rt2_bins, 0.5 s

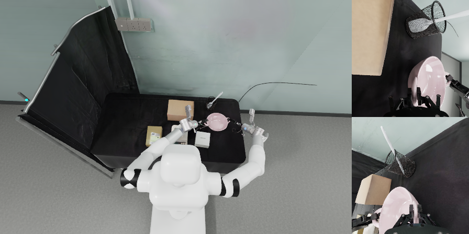R 582 -375 87, 63 63 -46, 13 -66 -74, 9. L 541 -173 87, 50 -60 -63, 14 -66 74, 11. Camera -150 8 1377, 49 3 -87, 9 -100 1

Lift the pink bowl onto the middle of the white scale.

0 128 128 149 128 128 128 255 128 128 149 128 128 128 255
